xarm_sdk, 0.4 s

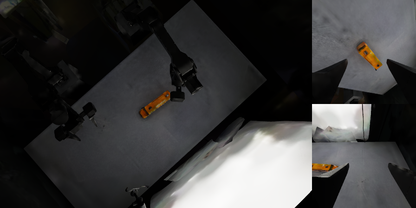R 352 -254 297, 78 -2 -63, -1 -100 2, 86. L 439 154 142, 12 -32 -94, 72 -63 30, 86. Camera 495 -3 1363, -4 4 -100, 65 76 0
right.set_servo_cartesian([351.9, -254.4, 296.9, 178.1, -51.3, 0.9])
right.set_gripper_position(850)
left.set_servo_cartesian([438.9, 154.4, 141.7, 162.3, 8.9, 46.2])
left.set_gripper_position(850)

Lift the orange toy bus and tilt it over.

left.set_servo_cartesian([442.0, 137.4, 105.6, 169.4, 18.7, 56.9])
